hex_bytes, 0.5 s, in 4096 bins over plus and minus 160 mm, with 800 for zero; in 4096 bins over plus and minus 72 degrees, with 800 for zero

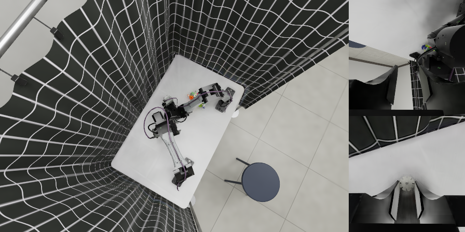R -60 1366 394, -59 34 73, 78 -1 63, 30. L 28 1187 177, 27 95 15, -32 -6 95, 44. Camera 1385, 1 98 21, 100 -1 0

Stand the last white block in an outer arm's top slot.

9F984574E7E17F0808FFF8008008008008008007EA
